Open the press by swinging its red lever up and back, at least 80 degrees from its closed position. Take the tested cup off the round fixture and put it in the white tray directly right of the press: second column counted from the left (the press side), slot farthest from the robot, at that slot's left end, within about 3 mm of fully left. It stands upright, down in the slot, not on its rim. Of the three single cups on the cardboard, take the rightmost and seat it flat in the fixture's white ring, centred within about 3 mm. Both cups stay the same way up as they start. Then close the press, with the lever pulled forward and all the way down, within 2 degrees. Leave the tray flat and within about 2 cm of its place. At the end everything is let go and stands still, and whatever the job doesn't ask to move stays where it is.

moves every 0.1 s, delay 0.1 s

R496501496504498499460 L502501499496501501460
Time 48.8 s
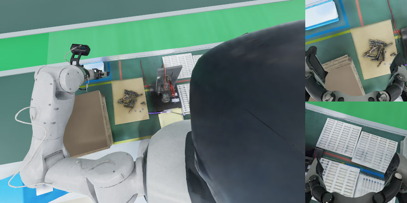C575 R597644354465557574590498544121e636658247 L428642326504582556600501491121e405618222

R492501492507495497460 L504502497491501501460
R488504487509493496460e507499471 L506502498488502501460e498484521
R487504485512492496460e505500466 L507502498487503502460e494464520
R485508481513491494471 L504502497485502503460
R483508480513490495485 L503501496485502504460
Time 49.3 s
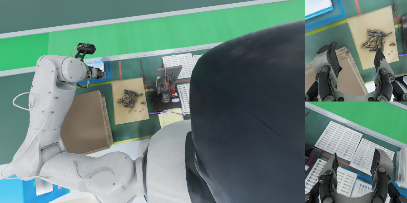C575 R591644349459544580583482553053e636659236 L431645324505593536599500486048e404608230

R482507479514490495500 L504500497485502504471
R483507480514490495500 L503500496484502503484
R482507479514490495500 L504500497484502503495
R483507480514490495500 L503500497484502504500
R482507479514490495500 L503500497485503504500
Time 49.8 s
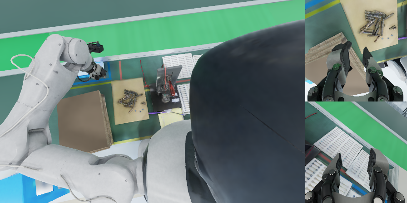C575 R582646340447527581569457559051e631660219 L435647321502600508598499482019e408587242

R483507480514490495500 L503501497485503504500
R481507479514489496500 L505505495485503504500
R482508480513489495500 L507507494485504504500
R484510482511491495500e510486484 L511517491494507501500
R486508484511492496500e513485488 L514525489503509499500
